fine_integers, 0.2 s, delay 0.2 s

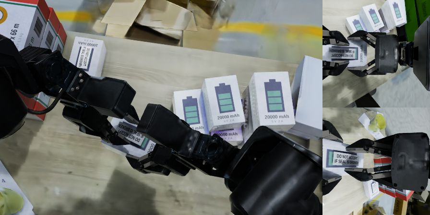R 301 68 204, 19 71 -68, 97 -25 0, 73. L 309 97 236, -15 -57 -81, -96 27 -1, 33. Camera 156 5 899, 29 5 -95, 17 -99 0
30052,6828,20354,-19802,-15317,-8663,7254,30883,9680,23628,15704,-20685,5165,3341

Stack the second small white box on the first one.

30056,6826,20356,-19804,-15319,-8672,5642,30971,9674,23218,15648,-20657,5244,8961
